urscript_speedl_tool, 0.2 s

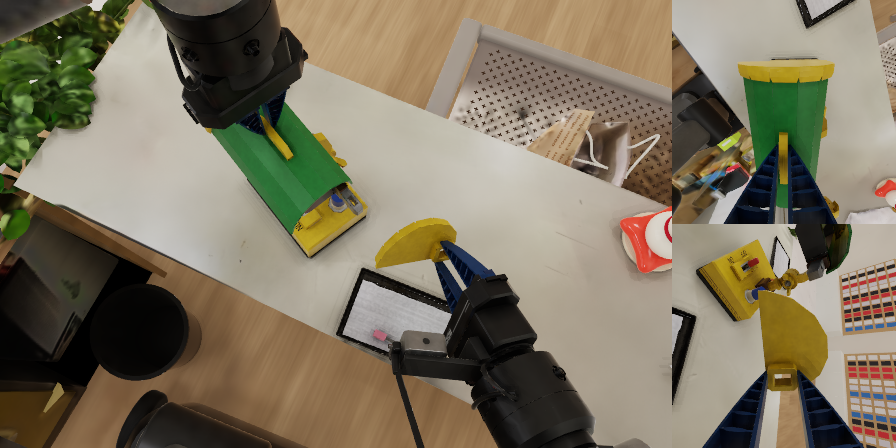R 131 586 134, -30 45 84, 11 -86 50, 28. L -78 506 267, 3 100 0, 79 -3 61, 8. Camera 758, 0 96 29, 100 0 0

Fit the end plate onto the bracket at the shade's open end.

speedl(in_tool([0.182, 0.082, 0.068, -0.91, 0.84, -0.85]), a=5) # right
rq_move(255) # right
speedl(in_tool([0.000, 0.000, 0.000, 0.00, 0.00, 0.00]), a=5) # left
rq_move(255) # left
